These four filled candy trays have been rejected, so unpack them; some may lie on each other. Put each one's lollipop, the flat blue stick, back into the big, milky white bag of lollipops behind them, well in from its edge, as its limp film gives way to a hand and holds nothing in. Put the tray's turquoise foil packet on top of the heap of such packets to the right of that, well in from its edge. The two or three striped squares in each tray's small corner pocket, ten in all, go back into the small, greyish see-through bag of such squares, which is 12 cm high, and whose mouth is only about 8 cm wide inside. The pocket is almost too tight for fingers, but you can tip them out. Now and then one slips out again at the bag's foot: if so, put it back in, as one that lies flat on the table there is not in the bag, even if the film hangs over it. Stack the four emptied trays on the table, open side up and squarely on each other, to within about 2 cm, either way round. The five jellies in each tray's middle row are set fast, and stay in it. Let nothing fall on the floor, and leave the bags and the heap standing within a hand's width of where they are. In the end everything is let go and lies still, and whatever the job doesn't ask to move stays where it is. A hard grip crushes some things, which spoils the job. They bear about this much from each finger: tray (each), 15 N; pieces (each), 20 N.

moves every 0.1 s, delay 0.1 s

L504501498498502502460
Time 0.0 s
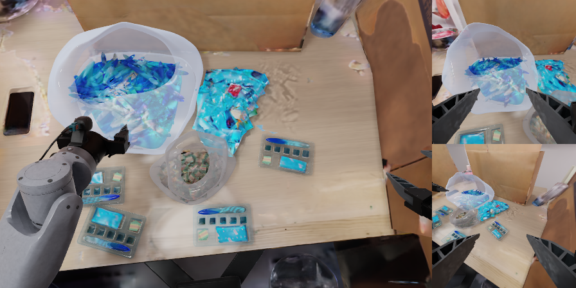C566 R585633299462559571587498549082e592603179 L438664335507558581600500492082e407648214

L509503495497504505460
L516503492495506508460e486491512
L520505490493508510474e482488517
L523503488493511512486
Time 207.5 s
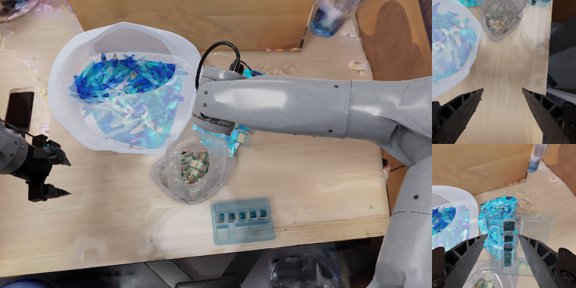C566 R510662353515582555595504468054e573589295 L414675305523597504518500402070e392554252

R487493496505493498500e492481502
R488490497506493498500
R489492497504494499500
R490495495504494499500
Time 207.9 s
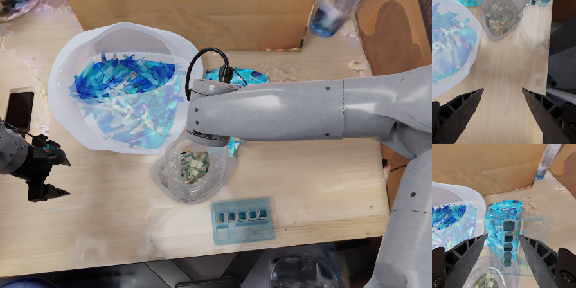C566 R505660351512578561597503478054e571584296 L414675305523597504518500402070e392554252

R489495494505493499500e494487501
R489495492504493499500e494484501
R489493493505493499500
R492495495504494499500
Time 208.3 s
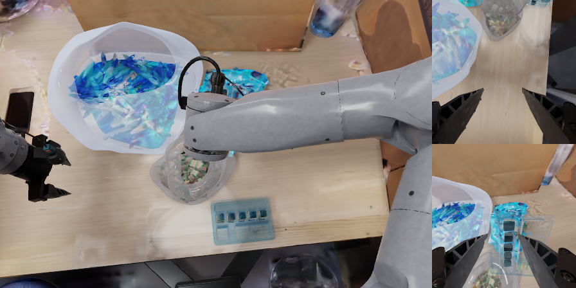C566 R501658349507574567599503487054e569580296 L414675305523597504518500402070e392554252

R493497493504494500500
R492496491505494500500
R492498489504493500500e496489500
R491498489504493500500e496488500
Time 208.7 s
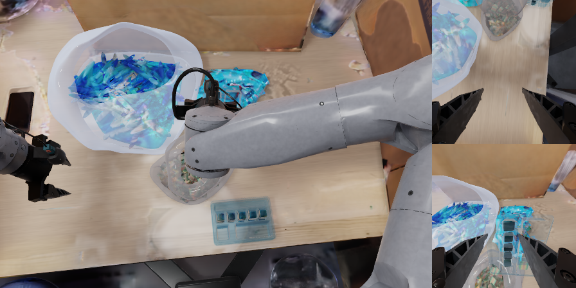C566 R497657345500570571600503496054e569579296 L414675305523597504518500402070e392554252

R494496492504495500500
R494498491504494501500
R494499489504494501500
R495500488504494501500
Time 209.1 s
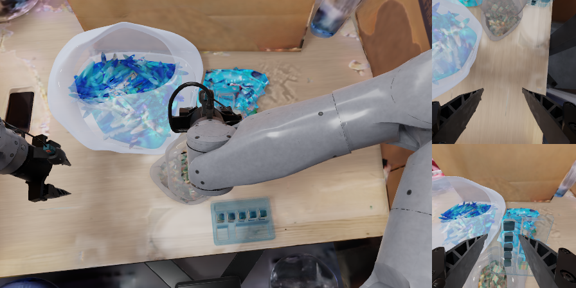C566 R494656342493565575600504506054e567576296 L414675305523597504518500402070e392554252

R494499488505493501500
R495499489504494500500e496493500
R494499489503495500500e494492500
R492498489504493501500
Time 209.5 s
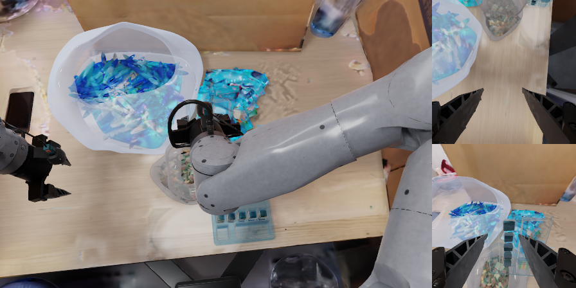C566 R491656337486561578599505515054e567576296 L414675305523597504518500402070e392554252

R493499487504493501500
R494500487504494501500
R494499489504494501500
R495500488504494500500
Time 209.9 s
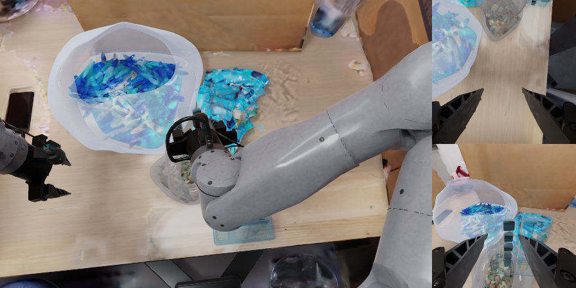C566 R488655332477555580597505525054e565575296 L414675305523597504518500402070e392554252

R495500488504494500500
R494500487504494501500
R494499487504494501500
R495501488503494500500
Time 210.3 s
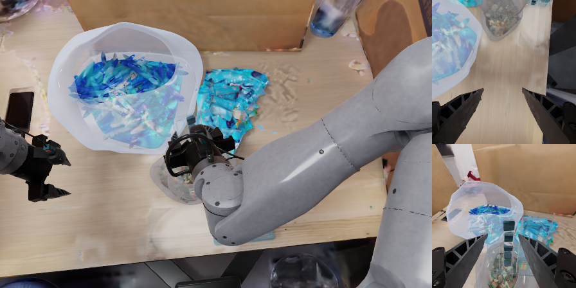C566 R485654327469549581594505534054e563575297 L414675305523597504518500402070e392554252

R495500489504494500500
R494500489505494501500
R493500487504493501500
R494501486503494500500
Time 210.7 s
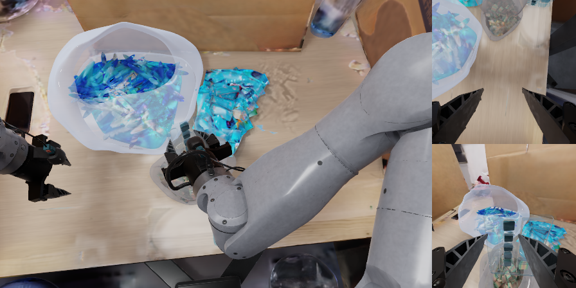C566 R482654323460543581590504543054e560575298 L414675305523597504518500402070e392554252

R496501489503495500500
R495502489504495501500e500512502
R497502490505496502500e503517503
R499504490504497502500
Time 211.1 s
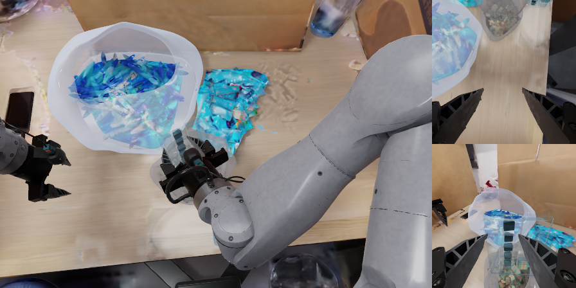C566 R478653318453537580586502550054e558577299 L414675305523597504518500402070e392554252

R499504492503497502500
R498503492503496501500e509517500
R499502494503497501500e514520499
R503504496504500503500
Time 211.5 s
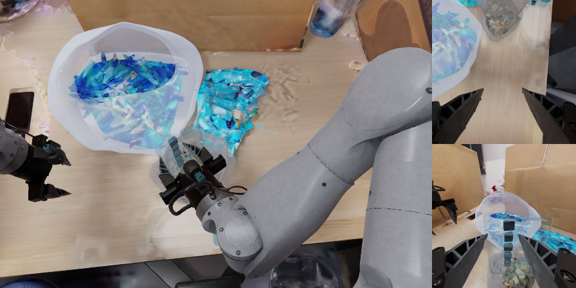C566 R477654314447531579583501556054e559583299 L414675305523597504518500402070e392554252

R502503497507500504500
R501506495506499504500e514534496
R501506495505499504500e522537493
R506507499502502503500
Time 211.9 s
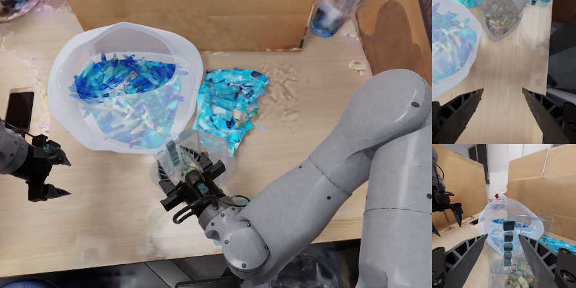C566 R476653312443519580581500558054e562594298 L414675305523597504518500402070e392554252

R504505501507502505500
R501502503513501509500e514542487
R502508502511501508500e518544483
R506511503508502506500
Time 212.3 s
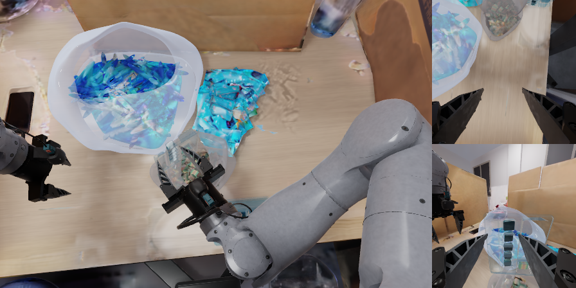C566 R475653313442501581581500558054e567607295 L414675305523597504518500402070e392554252

R503508502508501506500
R502505502505501504500e511524485
R503506502504502503500e513523484
R504505502506502504500
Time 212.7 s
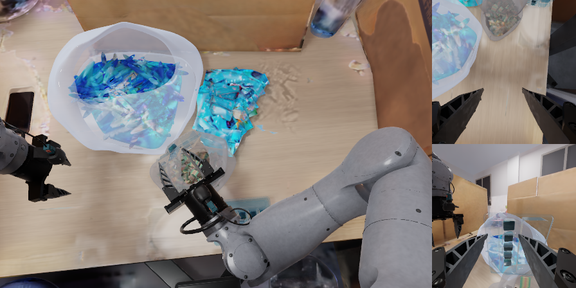C566 R476655313442488581581500558054e570618289 L414675305523597504518500402070e392554252

R503507501506501505500
R501505501506500505500e506522483
R500504501504500503500e510520482
R506507502503502502500
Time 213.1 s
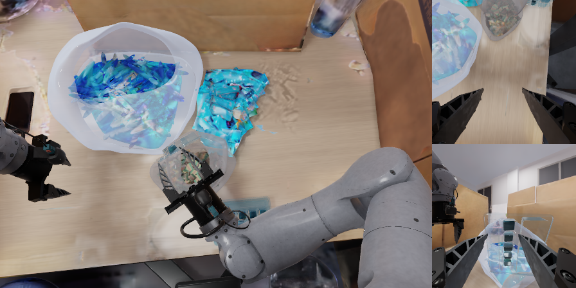C566 R475655313443476579581500558054e572626284 L414675305523597504518500402070e392554252

R504505500505501503500
R502505500504501503500e504517484
R500503500e506513486
R504504501
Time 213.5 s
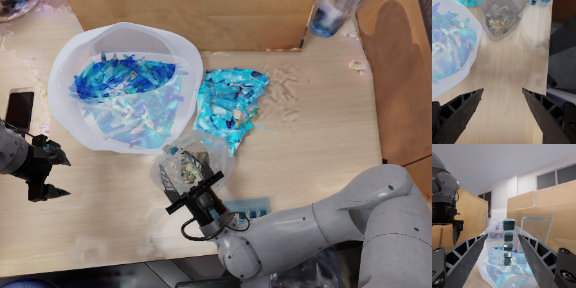C566 R476657313445469577581500558054e573631279 L414675305523597504518500402070e392554252

R503501501
hold
hold
hold
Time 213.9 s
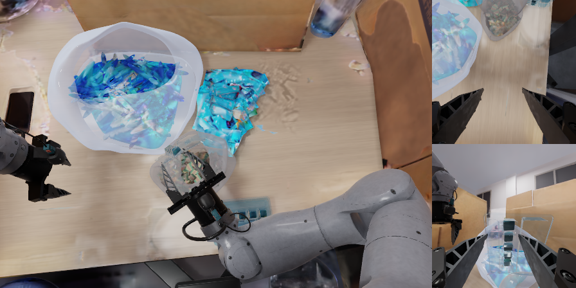C566 R477657313446469578582500557054e575632278 L414675305523597504518500402070e392554252

hold
R500498502498499498500
R501497504496497496500
R502494506493496493500e524483498
R504492509491495491500e529476498
R507489511489495490500
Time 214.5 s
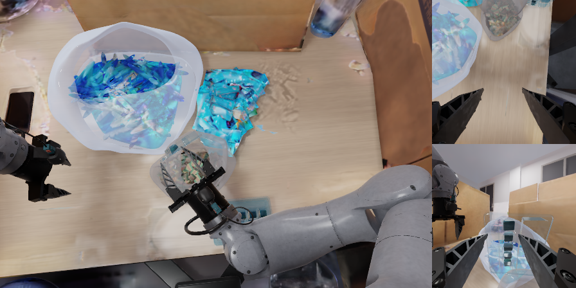C566 R476657314439481577579499562054e580626278 L414675305523597504518500402070e392554252

R506487512489494489500
R507486510490493489500
R508487509490493489500
R509490507491494488500
